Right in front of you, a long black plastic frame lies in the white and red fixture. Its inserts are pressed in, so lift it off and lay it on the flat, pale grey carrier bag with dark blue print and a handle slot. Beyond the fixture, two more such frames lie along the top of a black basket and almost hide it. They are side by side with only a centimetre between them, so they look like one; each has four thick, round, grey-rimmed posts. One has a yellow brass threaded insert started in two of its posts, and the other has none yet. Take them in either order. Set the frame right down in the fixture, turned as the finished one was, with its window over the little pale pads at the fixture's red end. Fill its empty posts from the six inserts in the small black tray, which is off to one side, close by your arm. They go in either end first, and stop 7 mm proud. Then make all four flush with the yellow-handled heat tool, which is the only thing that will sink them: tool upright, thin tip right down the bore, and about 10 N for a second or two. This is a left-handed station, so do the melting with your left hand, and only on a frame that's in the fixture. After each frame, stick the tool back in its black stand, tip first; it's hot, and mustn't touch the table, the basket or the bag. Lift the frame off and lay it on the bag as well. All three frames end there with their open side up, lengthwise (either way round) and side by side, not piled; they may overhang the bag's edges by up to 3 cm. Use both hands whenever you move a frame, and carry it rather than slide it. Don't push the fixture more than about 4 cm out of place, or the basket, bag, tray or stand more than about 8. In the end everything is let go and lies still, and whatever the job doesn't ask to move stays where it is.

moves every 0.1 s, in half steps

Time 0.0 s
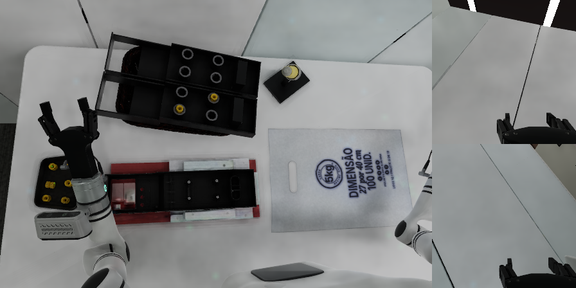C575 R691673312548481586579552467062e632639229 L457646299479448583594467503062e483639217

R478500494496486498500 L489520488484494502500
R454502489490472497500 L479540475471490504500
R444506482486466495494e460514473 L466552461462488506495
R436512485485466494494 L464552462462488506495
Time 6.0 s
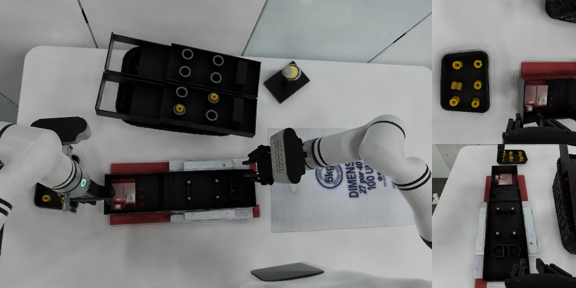C575 R549694279450587497494500600016e626635245 L467698259515598484599486507024e443601224

hold
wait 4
R503512500502500489500 L501516512
R506522501502502479500 L499530523500502500500
R500514497501498484500e492482533 L503522520
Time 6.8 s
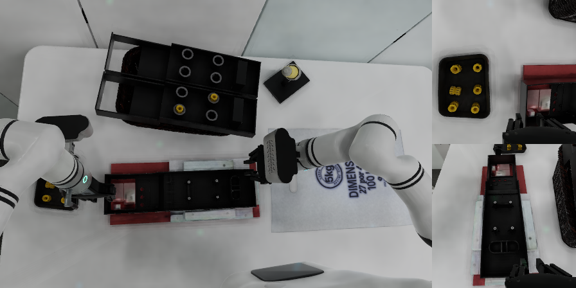C575 R550697279458591498495500600016e624634248 L467701261515597483599486506024e444604226

R496514498502498489500e501480534 L504520515
R504520505502500489500 L500524510
R502518503500500490500 L502522509
R500516500 L502518506
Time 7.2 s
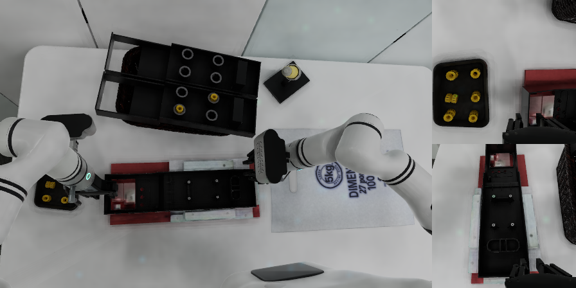C575 R551700280464593498495500600016e623631252 L468705262515597483599486506024e446606228

R496516495e512488516 L501514504
R498516497e517484517 L500512503
R502510503 L501510504
R502510503 L500510503
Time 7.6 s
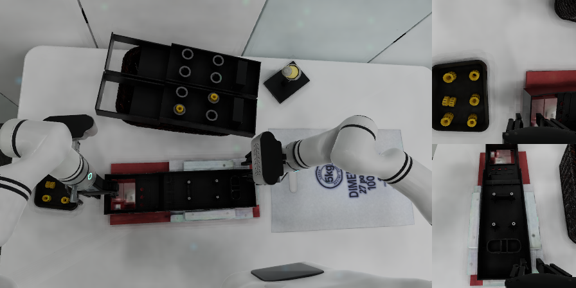C575 R550703280464593498495500600016e625629254 L468708263515597483599486506024e447608228

R499508498 L500506503
R500508497e511490512 L498506501
R499510496e512488513 L498508501
R502508503 L498506501
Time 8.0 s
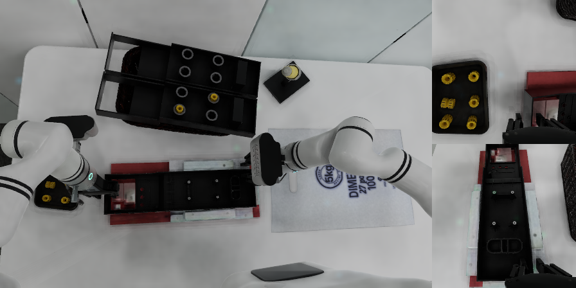C575 R550705280464593498495500600016e626628256 L468709263515597483599486506024e447608228

R501504502500500500484 L498504501500502500476
R499500498500500500484 L498502501501502502476
R500500497500500500493 L501500502501500502487
L501500502500500500495
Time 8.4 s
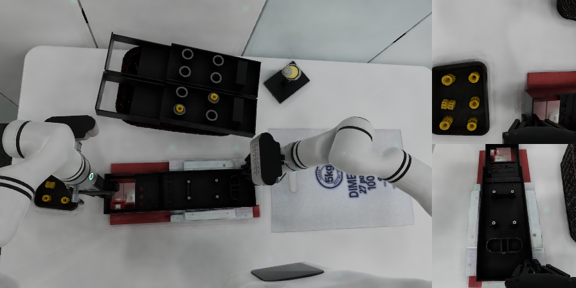C575 R550705280464593498495500600003e626628256 L468709263514598483599486505005e448608228

L500500500500500500495
L500500500500500500495
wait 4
R500472500 L500472500
R500446500 L500444500
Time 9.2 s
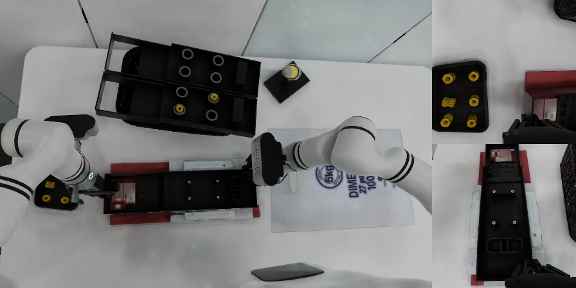C575 R551702279464593498495501600003e627627256 L468706263514598483599486505005e447607228

R502436503 L503434500
R508438501 L507438500
R535458497 L534456495
R558478494 L558474492
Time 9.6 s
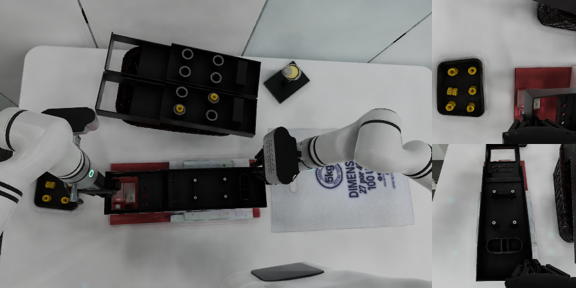C575 R555691279464593498495500600003e631624258 L472695262514598483599487506005e444603227

R552494494501500502498 L551488492
R555500494 L555494494500502500496
R565502494500500503498 L564496492
R572502494 L571498492501502502496
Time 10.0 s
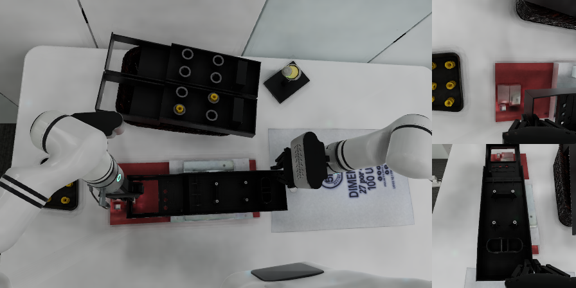C575 R567691277463593498494500600003e642624253 L484694260513598483599487506005e446605230

R571502492 L571498492
R573502491 L571496492
R571504492500502503498 L570496493501502502496
R571504492 L572496494
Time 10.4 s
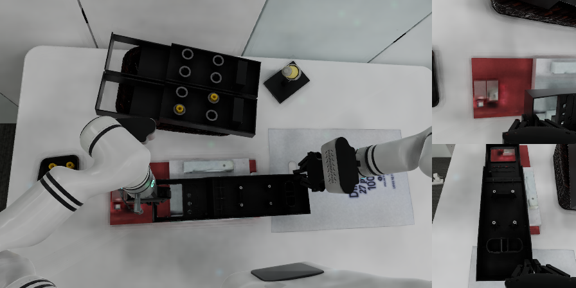C575 R581692275462592498494500600003e653622245 L498693258512598483599489507005e451610235

R574502492 L574498492
R571502492498500501498 L570498493500504500496
R573502491e536488448 L571496492500504503496
R573502491501502502498e534488445 L574496492
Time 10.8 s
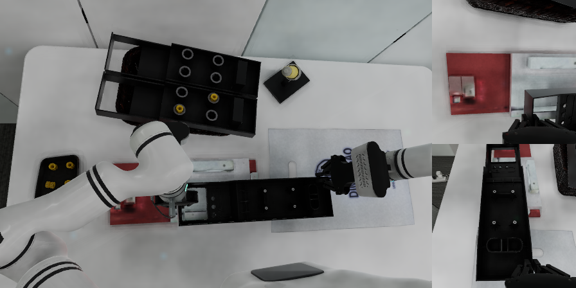C575 R595692273460592498494500600003e662618236 L512693256510598483599491506005e459615242

R570504488 L571496492
R573504491498502501498 L573496491
R576504491 L576496491500502500496
R573502491500502500498 L574496492
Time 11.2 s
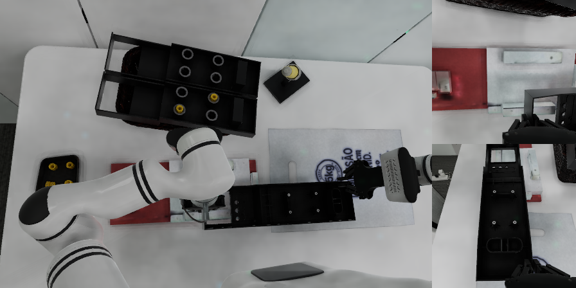C575 R609692271459591497494500600003e667614227 L526692254510598483599491506005e470620249

R573502491501502502498 L573496491501502502496
R576504491 L574496490
R573504491 L573496491
R571502492498500501498e507492475 L573496491501502502496
